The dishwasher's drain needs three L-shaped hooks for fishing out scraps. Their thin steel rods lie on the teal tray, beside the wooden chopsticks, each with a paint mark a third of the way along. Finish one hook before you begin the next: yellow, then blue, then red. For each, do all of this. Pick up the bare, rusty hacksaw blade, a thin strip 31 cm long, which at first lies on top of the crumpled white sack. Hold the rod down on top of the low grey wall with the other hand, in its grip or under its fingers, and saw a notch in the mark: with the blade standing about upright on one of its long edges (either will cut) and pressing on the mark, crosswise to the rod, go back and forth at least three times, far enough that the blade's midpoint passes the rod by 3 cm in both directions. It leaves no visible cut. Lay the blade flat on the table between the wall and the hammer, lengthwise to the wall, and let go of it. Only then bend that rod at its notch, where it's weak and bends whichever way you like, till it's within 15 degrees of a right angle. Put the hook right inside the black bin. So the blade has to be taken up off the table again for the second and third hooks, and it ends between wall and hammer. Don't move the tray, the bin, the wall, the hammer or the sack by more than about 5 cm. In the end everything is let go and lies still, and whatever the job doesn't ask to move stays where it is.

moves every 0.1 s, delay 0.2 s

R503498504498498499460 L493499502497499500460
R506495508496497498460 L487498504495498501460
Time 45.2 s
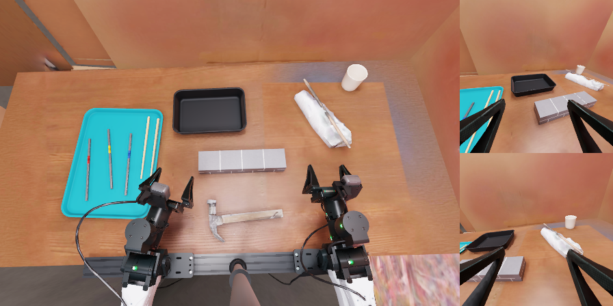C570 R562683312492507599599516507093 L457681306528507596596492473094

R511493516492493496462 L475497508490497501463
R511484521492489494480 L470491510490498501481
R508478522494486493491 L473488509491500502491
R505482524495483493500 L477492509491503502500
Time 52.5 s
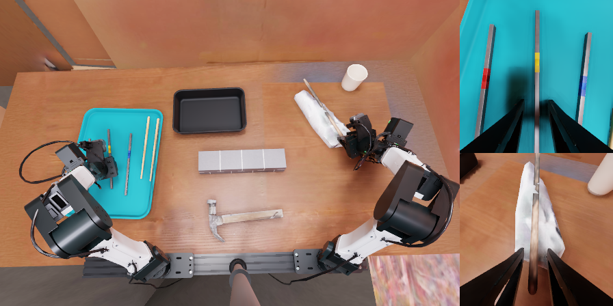C570 R592717350467572561589502545035 L386728327491588547597499522036

R500499500500500500465 L500500500500500500465
R500499500500500500465 L500500500500500500465
R500499500500500500488 L500500500501500500489
R500500500500500500489 L500500500500500500495
R500499501500500500489 L500500500500500500495
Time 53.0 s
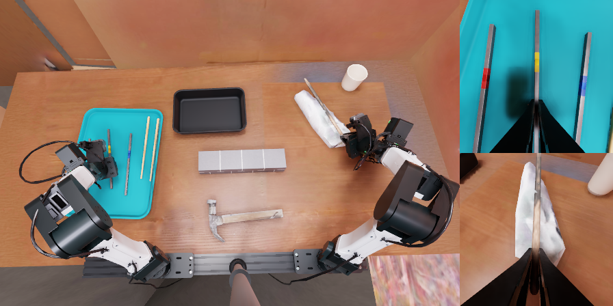C570 R592717350467572561589502545011 L386728327491588547597499522007

L500500500500500500495
R501486501503500498490 L494484507504500503495
R501472502507500496490 L489467514508500506495
R501473502507500496490 L489468514508500506495
R501475503506500497490 L489469514508500506495
R501485502504500498490 L489474513507500506495
R501489501503500499490 L490477513506500505495
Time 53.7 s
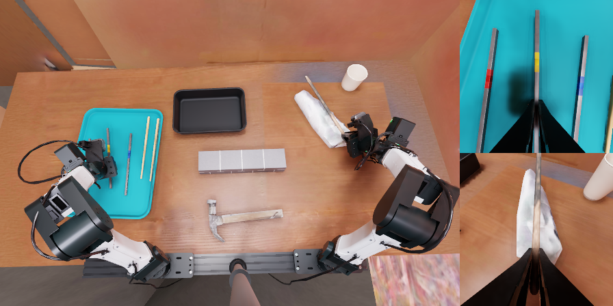C570 R592714350469571563589499545011 L386726327490587548597499522007

R501489501503500499490 L490477513506500505495
R501489501503500499490 L490477513506500505495
R500487501502500502490 L495472512506502505495
R500488500500500505490 L502470510504505504495
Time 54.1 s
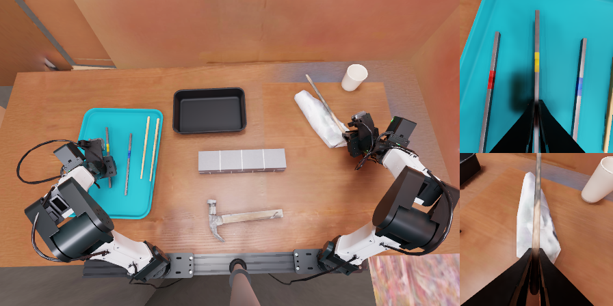C570 R592713351469571564589498545011 L385725327489587548597500522007

R498485499499500510490 L517471506502509502495
R499478502500500513490 L529473505501513501495
R502473506501500514490 L534474505501514501495
R502471505502500514490 L537479505501515502495
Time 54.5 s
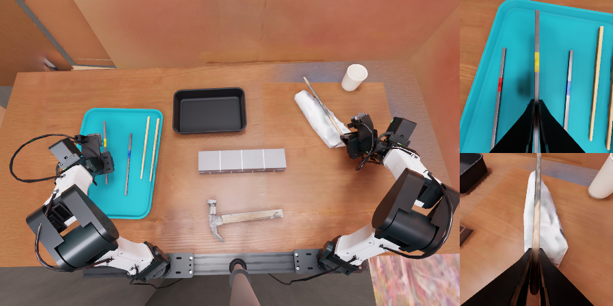C570 R590712348464572560589507545011 L387717329489585551598502518007

R500473503502500515490 L540485503501515501495
R498476500501500516490 L544491500500515500495
R500479502502500513490 L535498496498511499495
R499478501503500512490 L537503494497511499495
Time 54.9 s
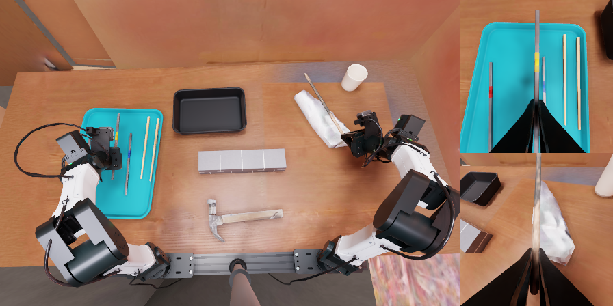C570 R588707346453568557587523544011 L399708331495584554600504503007

R496478498502500514490 L540505493497511499495
R494477495501501515490 L547505492496513499495
R498477499503501512490 L536505492496510499495
R496475497503501512490 L535506492496510500495
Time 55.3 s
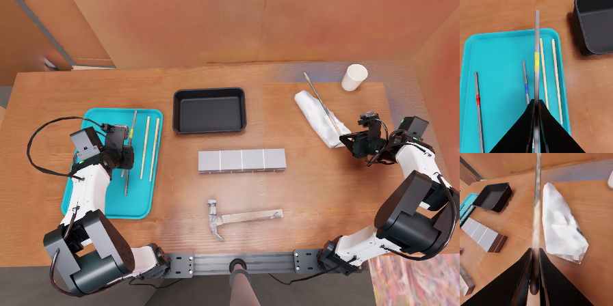C570 R585704343444563554583537543011 L411705332502584554599504490007

R493474492502500513490 L537508492496511500494
R491473489502500514490 L544508491496512500494
R495477494503500511490 L533508491496509500494
R493479491503501511490 L532509491496508501494
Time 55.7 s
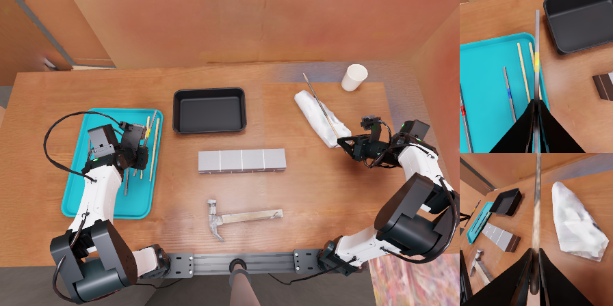C570 R581700339436557551577551540011 L424704332509584553597504477007

R489482487501501512490 L535509491495509501494
R485482481500501514490 L542510490495511501494
R489486486500501512490 L530510491495507500494
R489488485500501512490 L529510491496506501494
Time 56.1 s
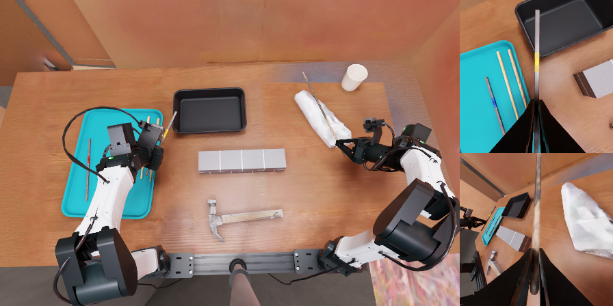C570 R577695334430550551571559539011 L437703331516585551593504464007

R486488482500501513490 L532510491495507501494
R483488478499501514490 L540510491495510501494
R488489485501501510490 L529509492495507501494
R489490485501502510490 L528509494496506501494
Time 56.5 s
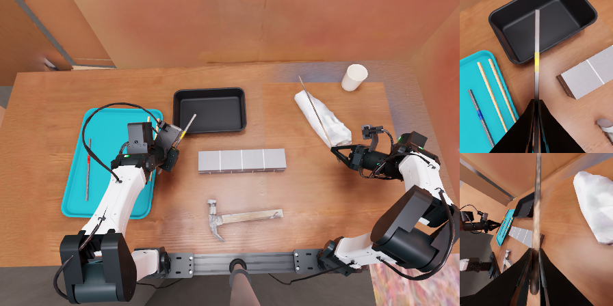C570 R571693328424544548562570534011 L449703330521586547588504453007

R487491482500502511490 L531509496496507501494
R483491478498502513490 L539508498496510501494
R489492485500502509490 L529508500497507501494
R489493486501502509490 L529506502497507502494
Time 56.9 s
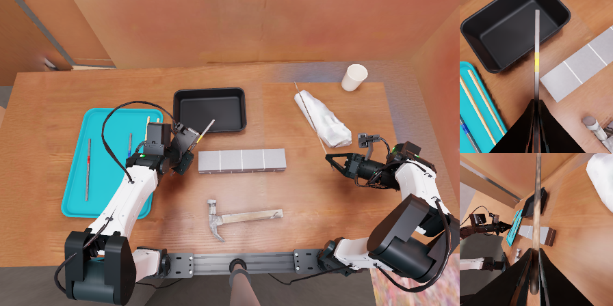C570 R566691321420538547555578530011 L461704328527586543582503443007

R487494484500503510490 L532506502497507502494
R484495480498503511490 L540507503497509502494
R489494486499503509490 L529507502497506502494
R490495487498503509490 L529508501497507502494
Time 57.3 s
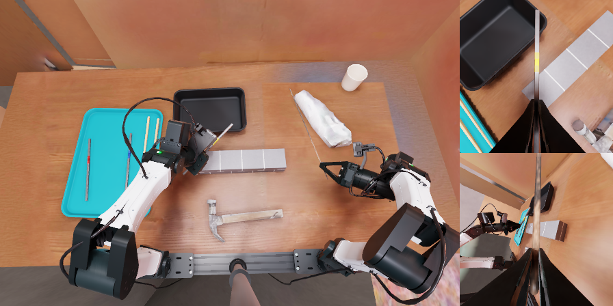C570 R560691314417532546548584526011 L473704328531587538575502433007

R488498486496504510490 L532508502498508502494
R485499482495504511490 L540509501497510502494
R489498488496504510490 L530509501497507502494
R491499490496504509490 L530509502498507502494
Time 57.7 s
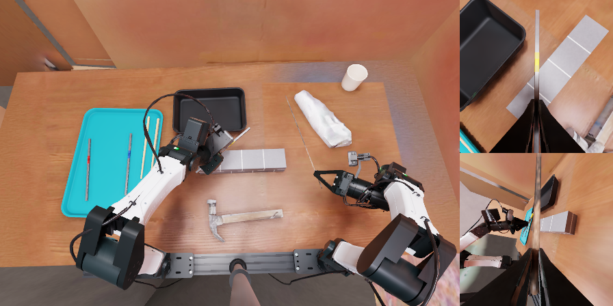C570 R555691308416528546541589521011 L485705327535588533567502425007

R490501489495504510490 L534510501497508502494
R488503487495504510490 L541511500497511502494
R491502491496504508490 L531510500497508502494
R492503492496503507490 L531511500497508502494
